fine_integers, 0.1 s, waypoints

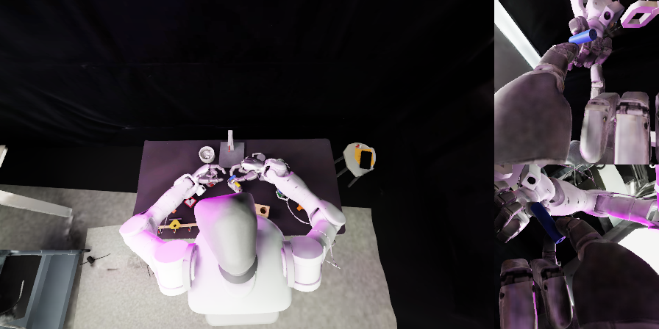R 389 29 210, -40 79 -47, -80 -55 -23, 11, tips -38 -86 191, -36 -108 195, -24 -81 96, -2 -80 90, 17 -88 80. L 406 83 177, -33 -93 15, 91 -35 -20, 27, tips -43 77 187, -41 119 192, -24 86 93, -4 87 86, 15 92 76. Camera 41 -14 1267, 36 -2 -93, -3 -100 2
38928,2861,21005,-20538,9098,10516,1139,-3781,-8551,19115,-3582,-10829,19520,-2357,-8087,9620,-191,-8032,8955,1698,-8763,8036,40594,8304,17725,12556,10985,-16940,2742,-4296,7740,18695,-4115,11879,19200,-2414,8646,9315,-448,8668,8603,1461,9185,7589

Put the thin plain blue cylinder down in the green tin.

38009,-4834,18414,-19903,12059,9528,0,-3796,-8520,19129,-3571,-10797,19506,-2356,-8085,9623,-193,-8036,8950,1695,-8768,8032,38284,12985,18375,15164,12994,-14354,3019,-4261,7817,18673,-4089,11804,19180,-2415,8646,9315,-443,8662,8612,1461,9185,7589
